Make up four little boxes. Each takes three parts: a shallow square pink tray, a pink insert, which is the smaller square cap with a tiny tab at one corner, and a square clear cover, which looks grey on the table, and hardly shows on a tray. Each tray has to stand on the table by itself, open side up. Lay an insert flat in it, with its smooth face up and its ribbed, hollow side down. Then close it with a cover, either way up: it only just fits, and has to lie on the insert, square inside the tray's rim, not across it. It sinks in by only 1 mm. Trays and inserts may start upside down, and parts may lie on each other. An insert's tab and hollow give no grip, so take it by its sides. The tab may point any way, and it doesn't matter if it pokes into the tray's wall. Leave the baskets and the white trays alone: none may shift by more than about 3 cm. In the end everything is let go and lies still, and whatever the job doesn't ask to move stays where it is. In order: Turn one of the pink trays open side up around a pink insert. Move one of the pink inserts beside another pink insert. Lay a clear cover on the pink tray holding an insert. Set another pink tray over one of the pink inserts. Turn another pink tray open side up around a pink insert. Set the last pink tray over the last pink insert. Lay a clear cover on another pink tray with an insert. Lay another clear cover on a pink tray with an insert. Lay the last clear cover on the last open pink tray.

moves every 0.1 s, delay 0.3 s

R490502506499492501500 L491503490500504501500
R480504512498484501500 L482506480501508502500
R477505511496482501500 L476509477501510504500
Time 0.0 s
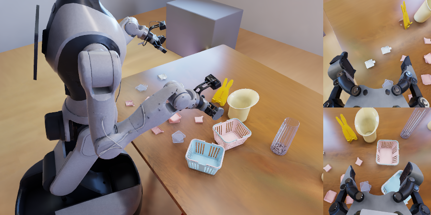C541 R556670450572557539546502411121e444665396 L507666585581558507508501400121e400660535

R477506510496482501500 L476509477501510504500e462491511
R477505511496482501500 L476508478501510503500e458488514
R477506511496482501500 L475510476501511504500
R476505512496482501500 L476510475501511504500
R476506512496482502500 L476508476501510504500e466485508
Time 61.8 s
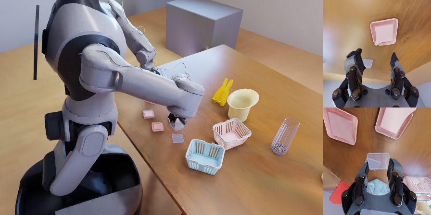C541 R516717469501600500589499545049e514616400 L473718543500600501445500416067e426611589

R495499524500509500500e496512518 L485502523500506500500
R496501524500512500500 L487503523500507500500
R495500525501510500500 L485503525500506501500
R497499515500505500500 L492502514500504500500
R498504510500504501500 L495504512
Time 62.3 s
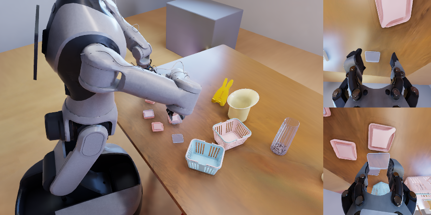C541 R515717480501600499596499526049e514620408 L466719555500600501433501426067e417607592

R499507508500504500500 L495507510500501500500
R498508508500504500500 L493508511
R498506508 L493507508500501500500
R499505506500502500500e500498509 L495506507
R499504505500503500500e500497508 L495505507
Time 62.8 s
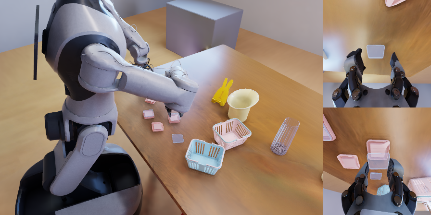C541 R514719486501600499599499516049e512623415 L463721563500600501429501429067e412605593

R500504504 L496505506500501501500
R501504505500502500500 L495505506
R500504504 L496505505
R499502502 L497503503
L498501501
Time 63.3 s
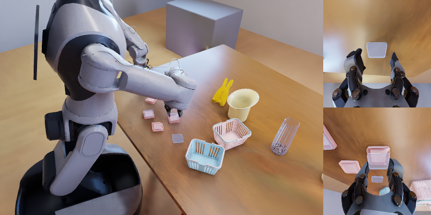C541 R513721489501600500599499512049e512623418 L461724566500600501428501430067e411605594

hold
hold
R500502500 L499503501
R500504500 L499506501
R500504500 L499506501
R500505500 L499506499
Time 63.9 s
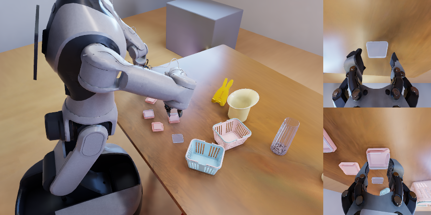C541 R513722490501600499599499512049e511624420 L460725567500600501428500431067e411606593

R500505500 L500507500
R499504499 L500506500
R499502499 L500503500
hold
hold
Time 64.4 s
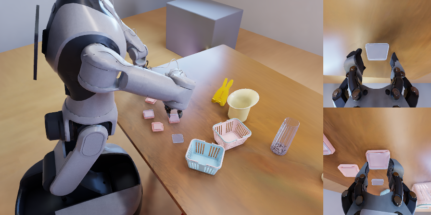C541 R513724490501600500599499511049e511625420 L460727567500600500428500431067e412607593

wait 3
R500500500500500500515 L500500500500500499474
R500500500500500500515 L500500500500501500474
R500500500500500500511 L499500500500500500483
L499499500500500500493
L500499500500500500493
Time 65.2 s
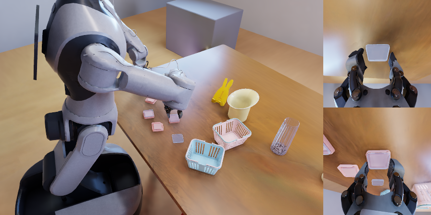C541 R513724490501600500599499511056e511625420 L460728567500600501428501431054e412607593

L500500500500500500493
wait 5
R500491499500500500506 L500496500
R500482498500500500506 L500491500
R504481485 L500489500
R506484473501502499500 L501489500
R506492477 L502493500
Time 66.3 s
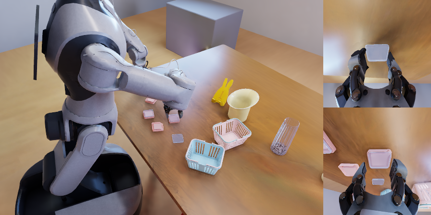C541 R512723489500600499599500512066e511624419 L460727567500600501428501431050e412607593

R505496475 L502493500
R505498469500501500500 L501492499
R506499465 L502492500
R506500464499502500500 L502492500
R505501465 L502492500
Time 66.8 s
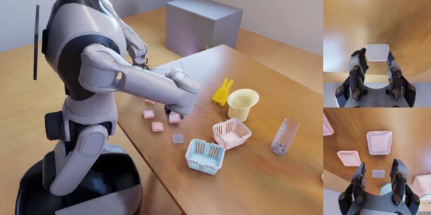C541 R514718479501600500599499511068e513621408 L459723567500600501428500431050e410605594

R505502467500502500500 L502493499
R504501479 L502495500
R503504485 L501495500
R502507487 L501495500
R502508486 L501496500
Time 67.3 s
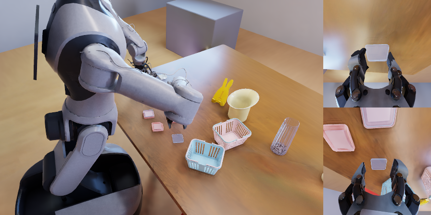C541 R515719463500600500600500508068e513618394 L460720567500600501428501431050e409604594

R500507488 L501497500
R500506491 L501497500
R500505492 L502497500
R500504493 L502497500
R501504493 L501497500
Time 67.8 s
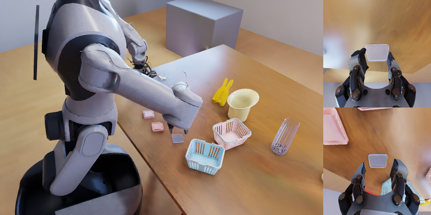C541 R517722457501600500600499508068e511618390 L459719567500600501428501431050e408603594

R500505493 L501497500
R500504494 L501497500
R500502496 L502498500
hold
hold
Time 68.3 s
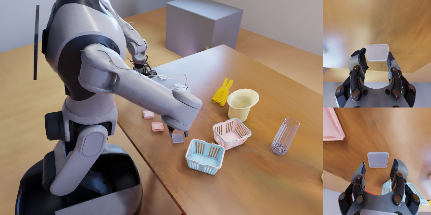C541 R517724454501600500600499508068e511618388 L459718567500600501428501431050e408602594

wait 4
R500503500
R500506500
R500508499
R500508500
R500506500
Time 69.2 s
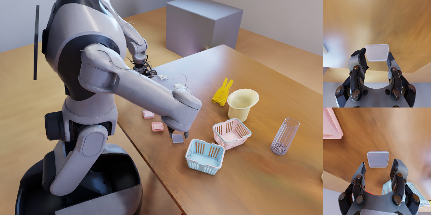C541 R517725453501600500600499508068e511619387 L460718567500600501428501431050e408602594

R500503501
R500500501
hold
hold
R500500500500501500474
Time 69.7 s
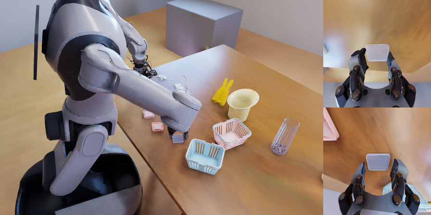C541 R517728453501600500600499508068e510620388 L460718567500600501428501431050e408602594

R500500500500501500474
R500500501500501500483
R500500500500500500493
R500500500500500500493
R500500500500500500493
